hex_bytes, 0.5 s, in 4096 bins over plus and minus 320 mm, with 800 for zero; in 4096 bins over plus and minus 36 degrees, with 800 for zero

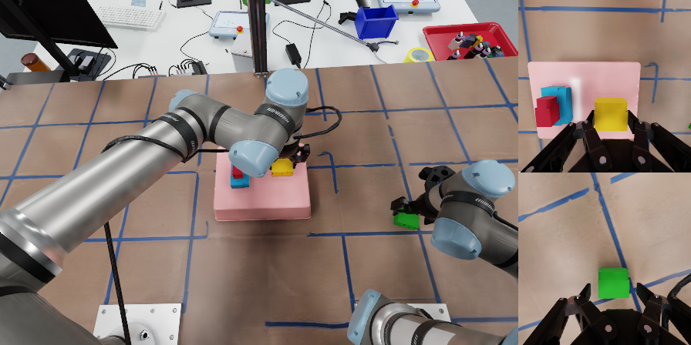R 426 769 186, 0 100 0, 95 0 -32, 87. L 32 642 313, 0 100 -1, 100 0 2, 62. Camera 802, -5 91 41, 100 5 0

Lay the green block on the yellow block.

7FF80282E800800800000801800889800800800BE4
